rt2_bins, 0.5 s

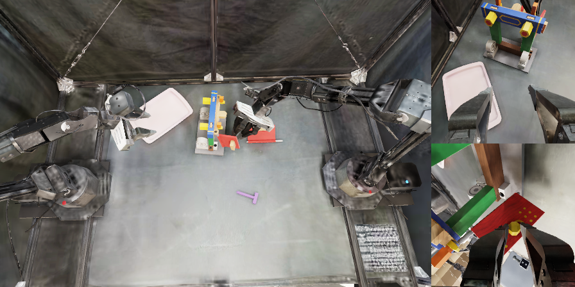R 145 -65 94, -34 58 -74, -19 -81 -55, 14. L 148 199 202, 26 -72 -64, -94 -33 -1, 50. Camera -171 24 869, 35 -2 -94, -4 -100 1

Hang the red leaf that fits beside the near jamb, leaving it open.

0 127 132 134 133 130 124 255 128 128 128 128 128 128 48
